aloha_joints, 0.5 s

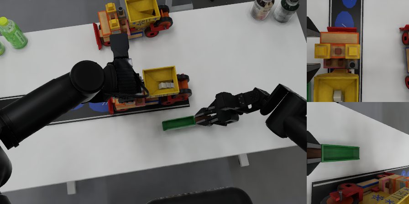R joints -25 -45 53 -77 -15 -5 56, 397 -149 46, 0 77 -64, 100 1 1, 16. L joints -81 32 -98 -89 153 28 70, 477 73 187, 18 0 -98, -1 -100 -1, 45. Camera 140 51 1113, 30 -5 -95, -16 -99 0
[-1.422, 0.555, -1.705, -1.553, 2.671, 0.485, 1.230, 0.42, -0.444, -0.791, 0.933, -1.351, -0.263, -0.081, 0.972, 0.15]

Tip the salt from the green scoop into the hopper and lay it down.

[-1.428, 0.555, -1.713, -1.554, 2.673, 0.483, 1.225, 0.42, -0.426, -0.746, 0.919, -1.265, -0.240, -0.146, 0.976, 0.00]
